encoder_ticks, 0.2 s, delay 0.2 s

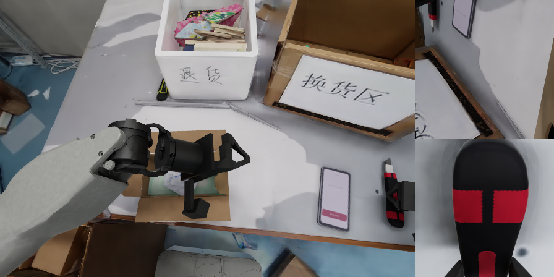R joints -21 -76 59 94 77 37 28, 445 -502 31, 19 -4 -98, 10 99 -3, 31. L joints 21 37 -47 -111 -46 -32 47, 450 -45 198, 10 -76 -64, -9 64 -76, 88. Camera 337 -30 615, 37 8 -92, 10 -99 -5
1809,1187,2723,3115,2923,2471,2363,31,2284,2469,1509,783,1520,1682,2582,88

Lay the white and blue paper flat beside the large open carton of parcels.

1813,1198,2725,3114,2928,2463,2360,53,2297,2421,1488,807,1501,1693,2586,90
